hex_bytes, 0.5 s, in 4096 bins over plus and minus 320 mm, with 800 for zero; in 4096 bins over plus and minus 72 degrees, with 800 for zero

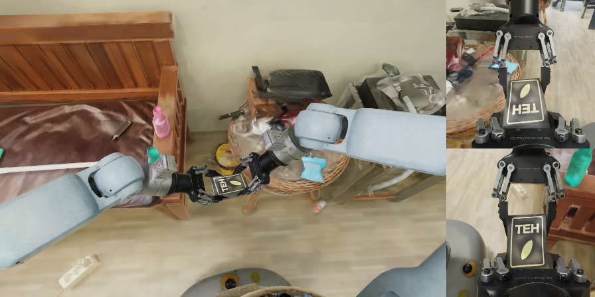R 39 689 266, -56 82 -13, -22 0 97, 61. L 1 685 257, 75 65 17, 22 1 -98, 66. Camera 939, 0 87 49, 100 0 0

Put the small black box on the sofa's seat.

8008018007FC7FE800C277FF8047FD8048037FFC30
